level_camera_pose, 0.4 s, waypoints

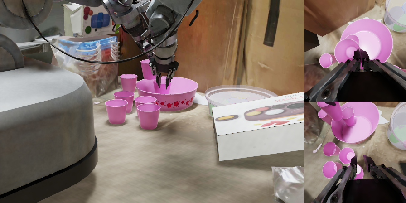R 37 320 1081, 1 86 52, 96 14 -25, 23. L 9 288 1279, 41 86 30, 40 13 -91, 3. Camera 451, 0 33 94, 100 0 0
R509580520501586552596514475023 L502572570541586530540513409003

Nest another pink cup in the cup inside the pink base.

R507585508500586552596515476024 L512573575538586534547514413000
